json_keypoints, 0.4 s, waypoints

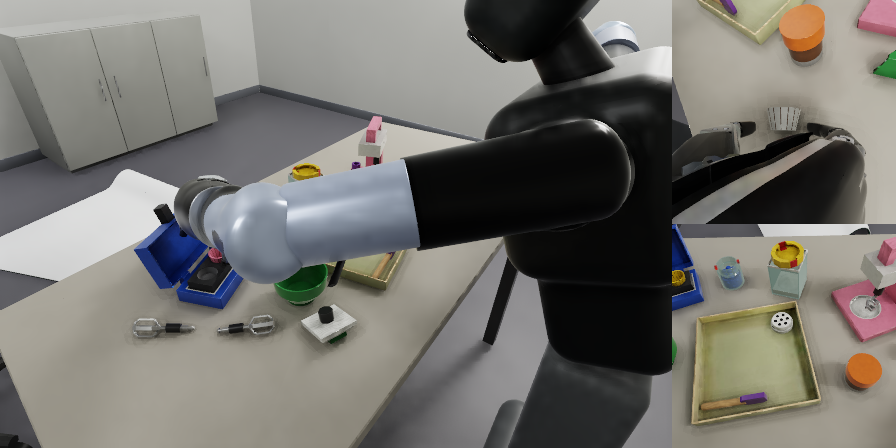R 198 -220 32, 26 68 -69, 80 -55 -25, 52, tips 1 10 146, -9 78 134, -10 40 76, -28 43 76, -45 48 72. L 474 255 51, -1 0 -100, 92 -40 -1, 45, tips -21 8 142, -11 68 129, 0 49 79, 16 48 69, 34 54 70. Camera -32 591 496, 49 -67 -56, -81 -59 0
{"right": {"points": [167.1, -301.4, 115.0, 169.3, -200.4, 40.9, 226.2, -240.0, 23.2], "thumb": [1.1, 10.2, 145.9], "index": [-8.6, 78.1, 134.4], "middle": [-10.3, 40.2, 75.7], "ring": [-27.9, 43.4, 75.8], "little": [-45.3, 47.7, 72.2]}, "left": {"points": [475.2, 254.5, 170.9, 504.2, 241.7, 50.6, 444.0, 267.7, 51.2], "thumb": [-20.7, 8.0, 142.0], "index": [-10.6, 68.0, 128.9], "middle": [0.4, 49.0, 79.2], "ring": [16.2, 48.0, 68.9], "little": [34.3, 54.5, 69.6]}}

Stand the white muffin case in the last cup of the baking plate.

{"right": {"points": [173.2, -287.8, 102.4, 173.1, -185.3, 29.0, 234.6, -228.1, 9.9], "thumb": [1.1, 10.8, 145.8], "index": [-8.6, 77.8, 134.4]}, "left": {"points": [475.4, 254.6, 171.0, 506.8, 240.6, 50.6, 441.5, 268.8, 51.4], "index": [-10.6, 67.3, 128.6]}}
